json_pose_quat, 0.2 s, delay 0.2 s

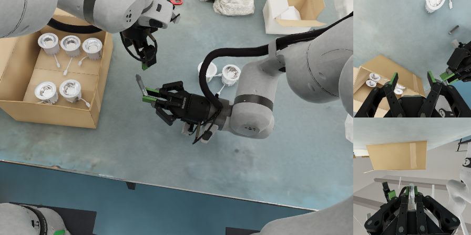R 380 60 157, 13 99 4, -99 13 0, 15. L 492 109 177, 1 1 -100, -75 -66 -1, 83. Camera 0 0 850, 42 -3 -91, 10 -99 8
{"right": {"position": [0.380, 0.060, 0.157], "rotation": [0.541, -0.458, 0.522, 0.475], "gripper": 0.015}, "left": {"position": [0.492, 0.109, 0.177], "rotation": [0.004, -0.912, 0.410, -0.003], "gripper": 0.083}}

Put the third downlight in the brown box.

{"right": {"rotation": [0.540, -0.458, 0.522, 0.476], "gripper": 0.000}, "left": {"position": [0.519, 0.040, 0.143], "rotation": [0.002, -0.913, 0.409, 0.001]}}
